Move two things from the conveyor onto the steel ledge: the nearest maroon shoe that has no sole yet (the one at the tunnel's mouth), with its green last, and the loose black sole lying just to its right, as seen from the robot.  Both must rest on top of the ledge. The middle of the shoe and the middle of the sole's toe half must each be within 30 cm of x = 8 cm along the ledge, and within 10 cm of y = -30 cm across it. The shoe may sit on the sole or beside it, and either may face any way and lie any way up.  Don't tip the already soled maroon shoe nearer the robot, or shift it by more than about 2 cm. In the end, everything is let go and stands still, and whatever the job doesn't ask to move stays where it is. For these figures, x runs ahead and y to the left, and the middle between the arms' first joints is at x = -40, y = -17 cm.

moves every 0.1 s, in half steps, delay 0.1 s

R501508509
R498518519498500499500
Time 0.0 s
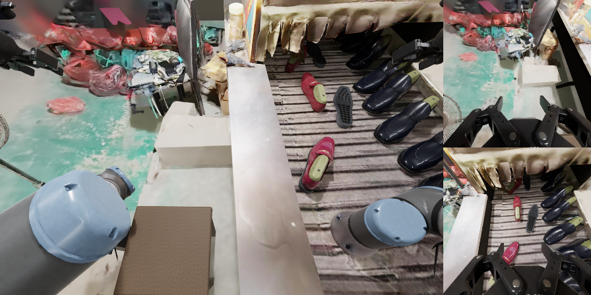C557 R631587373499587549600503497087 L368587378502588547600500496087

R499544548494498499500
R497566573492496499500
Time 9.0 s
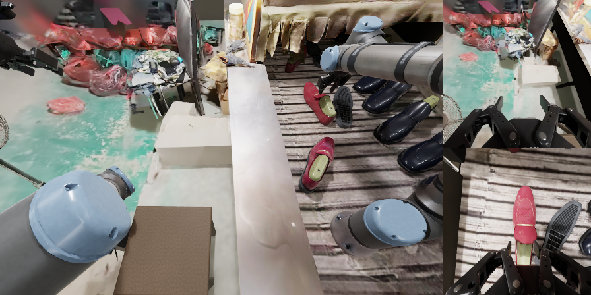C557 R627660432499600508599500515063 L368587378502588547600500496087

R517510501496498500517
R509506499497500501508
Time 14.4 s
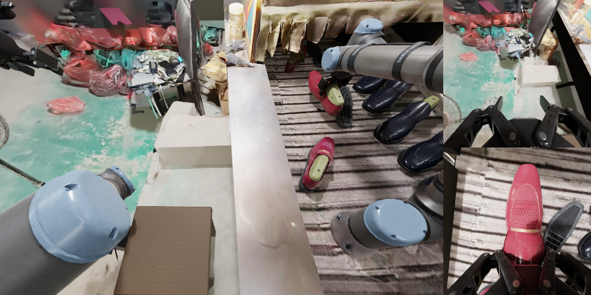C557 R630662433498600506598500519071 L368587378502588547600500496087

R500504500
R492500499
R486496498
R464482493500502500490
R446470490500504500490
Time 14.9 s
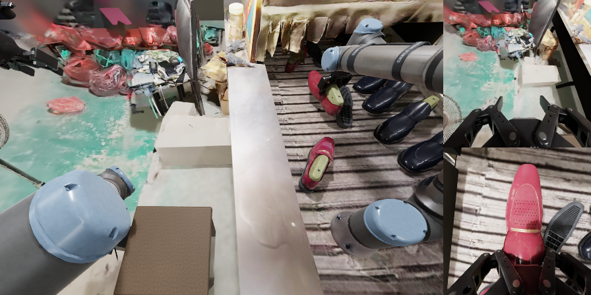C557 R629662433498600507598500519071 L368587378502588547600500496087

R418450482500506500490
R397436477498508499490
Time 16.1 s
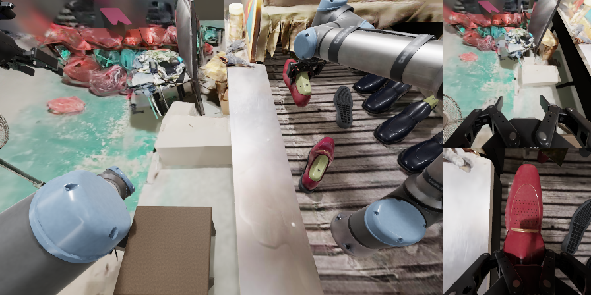C557 R584639426499600506600500507071 L368587378502588547600500496087

R318494489500506500490
R318500489500506500490
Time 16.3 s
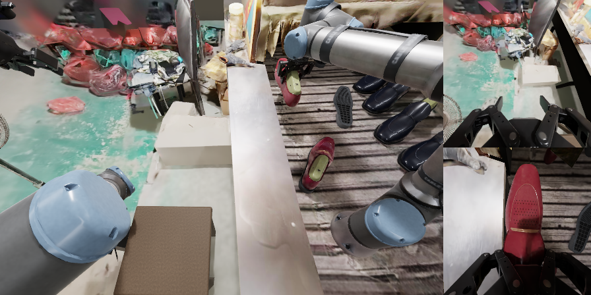C557 R573638425499600507600500506071 L368587378502588547600500496087

R317502491500506500490
R319504491500506500490
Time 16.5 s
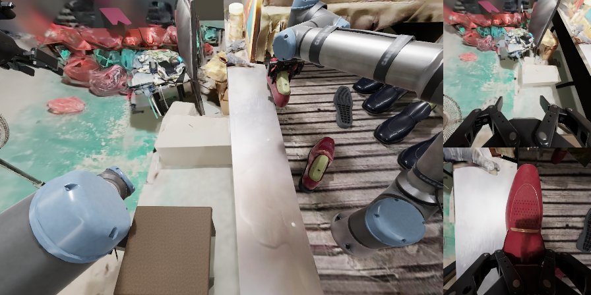C557 R562638425499600507600500505071 L368587378502588547600500496087

R331510492500506500490
R342516493
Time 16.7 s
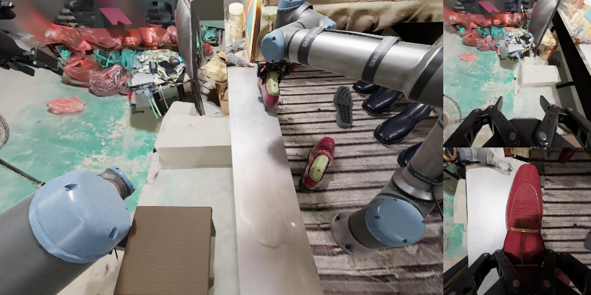C557 R551638424499600507600500503071 L368587378502588547600500496087

R374532494
R402544495498504499490
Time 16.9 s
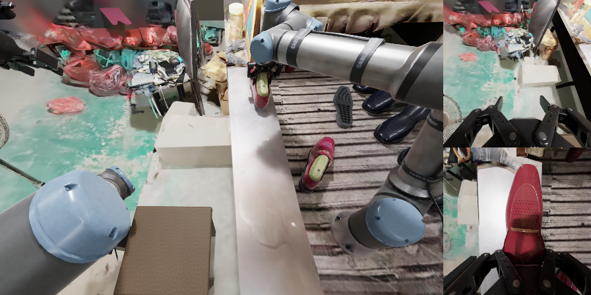C557 R541639424499600507600501502071 L368587378502588547600500496087

R436548496
R460546498
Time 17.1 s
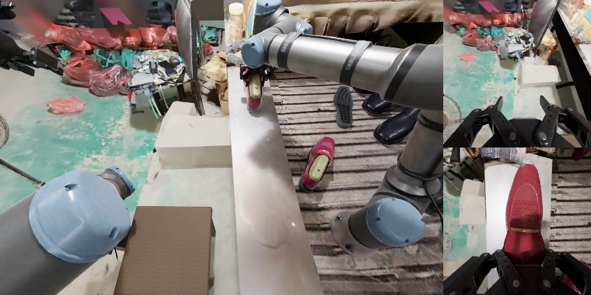C557 R535641424500600507600500502071 L368587378502588547600500496087

R477534499
R487524499
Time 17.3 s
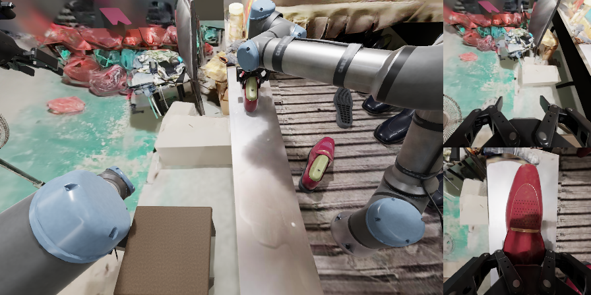C557 R532643424500600507600500501071 L368587378502588547600500496087

R494516498
R498512499
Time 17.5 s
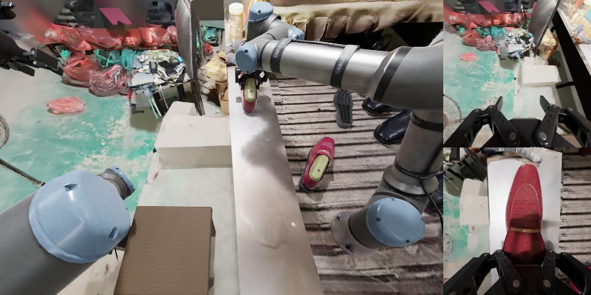C557 R531645424500600507600500501071 L368587378502588547600500496087

R501508498
R501506498
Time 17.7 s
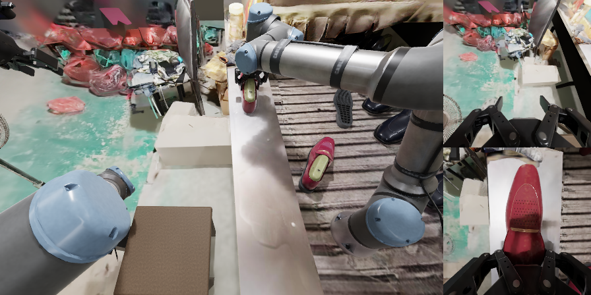C557 R531645424500600507600500501071 L368587378502588547600500496087

R501506498
R501506498
R501506498500500500516
R501504498500500500516
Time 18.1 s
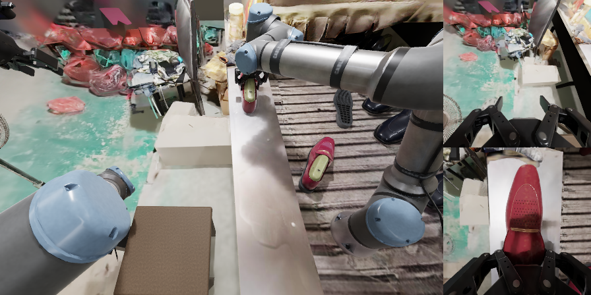C557 R531645424499600507600500501071 L368587378502588547600500496087

R501504498500500500516
R501504498501500498516
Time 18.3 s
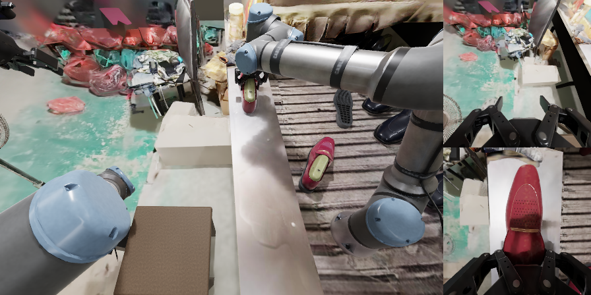C557 R531645424499600507600501501071 L368587378502588547600500496087

R501504498499500497516
R502504496
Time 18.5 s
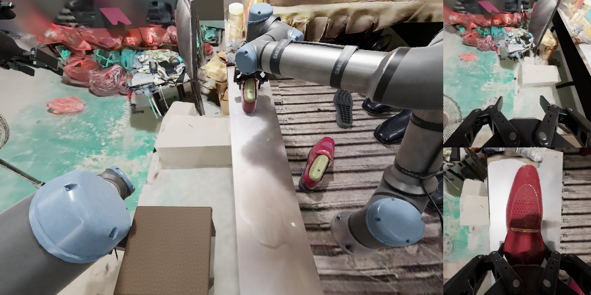C557 R531645424499600507600501501085 L368587378502588547600500496087

R502504496
R501504498
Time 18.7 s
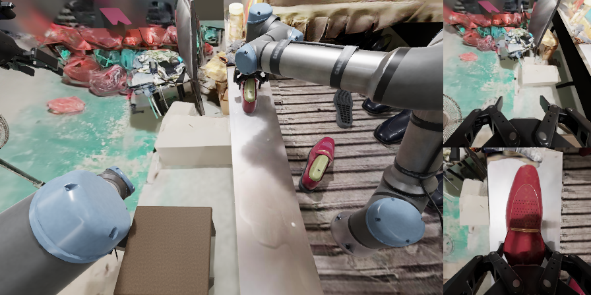C557 R531645424500600507600500501087 L368587378502588547600500496087

R501506498
R501506498
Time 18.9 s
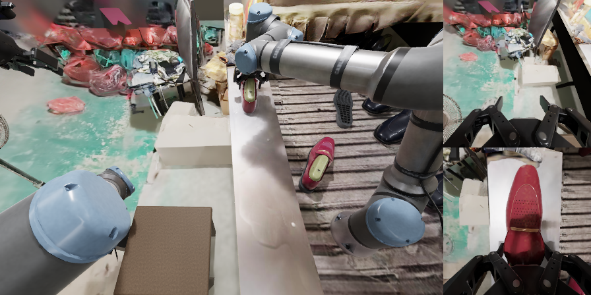C557 R531645424500600507600500501087 L368587378502588547600500496087

R501506498
R501506498
R500504500
R500504500
hold
R501492498
R501478498
R500440496
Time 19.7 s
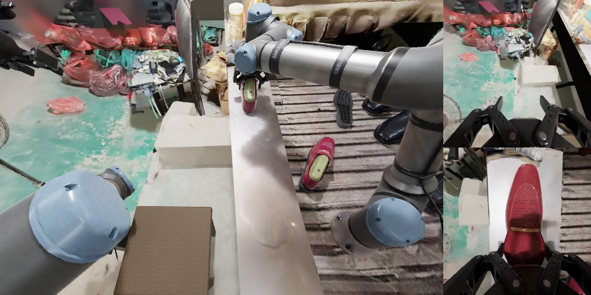C557 R531645423500600506600500501087 L368587378502588547600500496087

R501404494
R508374491
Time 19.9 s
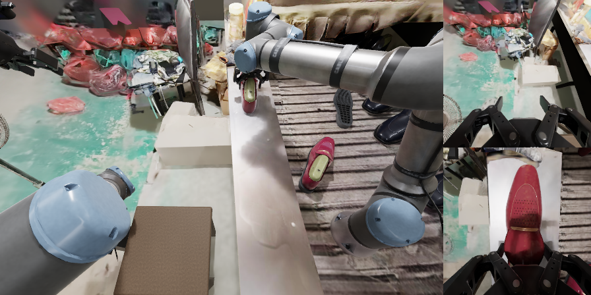C557 R531643423501600506600499501087 L368587378502588547600500496087

R516360489
R549384488499504502500
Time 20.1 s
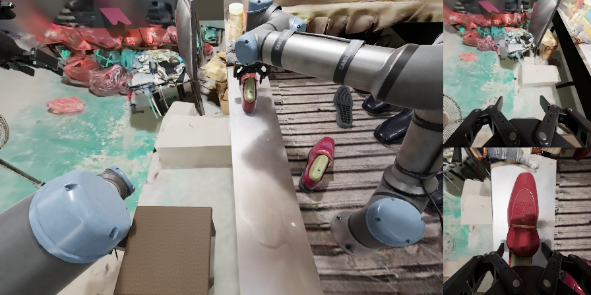C557 R531636423501600506600499501087 L368587378502588547600500496087

R579412488499506502500
R627454489499510502500
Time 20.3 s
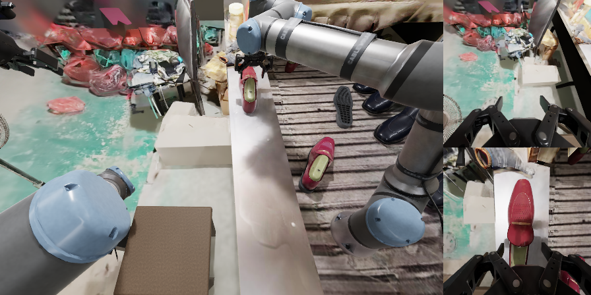C557 R533629422501600506600499500087 L368587378502588547600500496087

R663486490497514501500
R694514490497516501500
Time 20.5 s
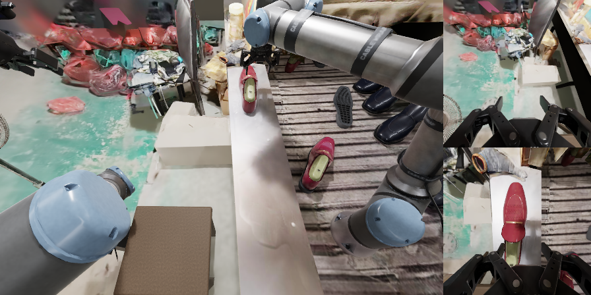C557 R539625422500600506600500498087 L368587378502588547600500496087

R711528491497518501500
R721534488497518501500
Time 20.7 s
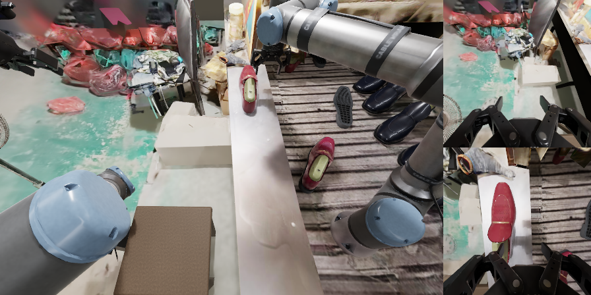C557 R551625421501600505600500495087 L368587378502588547600500496087

R725538488497518501500
R726540486497518501500
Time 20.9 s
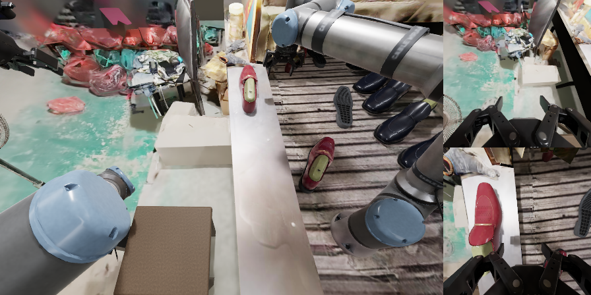C557 R564627421501600505600500491087 L368587378502588547600500496087

R728540487497518503500
R728540487495518502500
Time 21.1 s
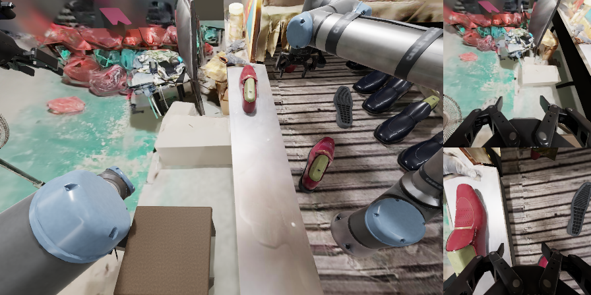C557 R577630420501600504599500487087 L368587378502588547600500496087

R728540487495518502500
R728540487496518500500
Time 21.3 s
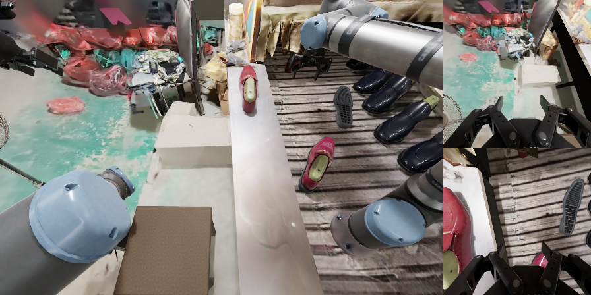C557 R591632420500600503599500484087 L368587378502588547600500496087

R728540487497518501500
R725548488497518501500
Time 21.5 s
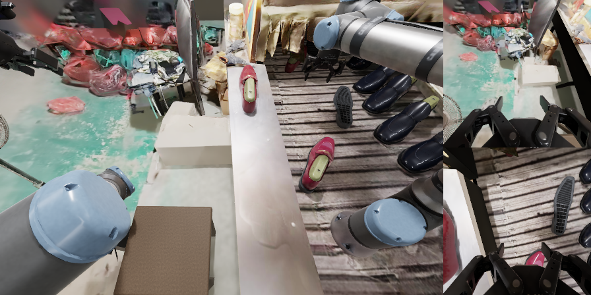C557 R604635419500600502598500480087 L368587378502588547600500496087

R723556487497518501500
R712580487497518501500
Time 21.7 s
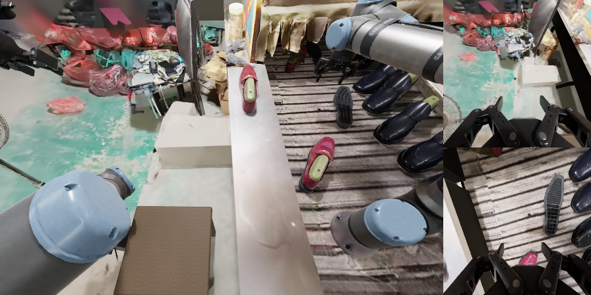C557 R618637419500600501597500476087 L368587378502588547600500496087

R702604487497516501500
R677634489497514501500
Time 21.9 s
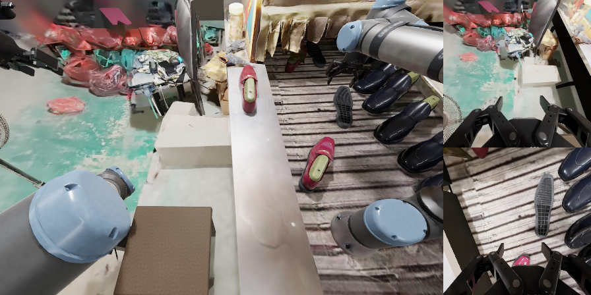C557 R631641418500600501596500473087 L368587378502588547600500496087

R657658489497510501500
R621666491497506501500
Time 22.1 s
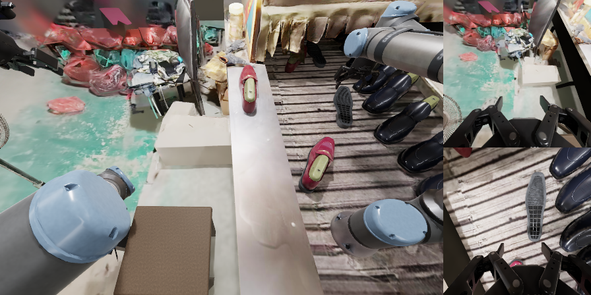C557 R642648418500600500595500470087 L368587378502588547600500496087

R593666492
R564638493
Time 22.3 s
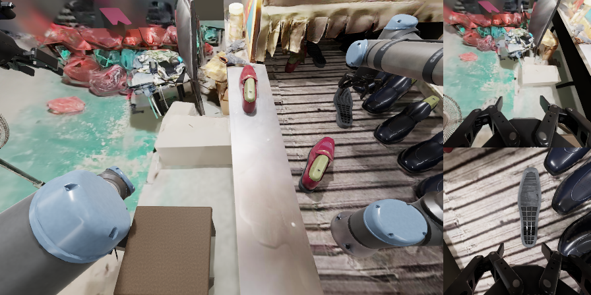C557 R650658417500600500595500468087 L368587378502588547600500496087

R542610494
R526572496
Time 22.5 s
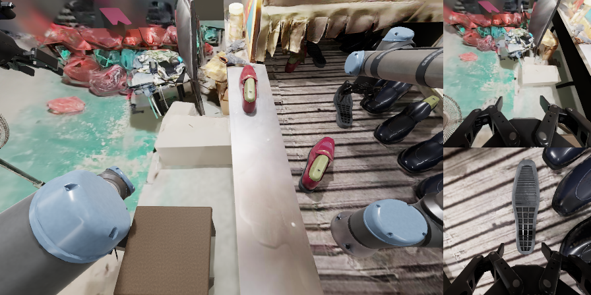C557 R654667417500600500595500468087 L368587378502588547600500496087

R515544496
R508524497
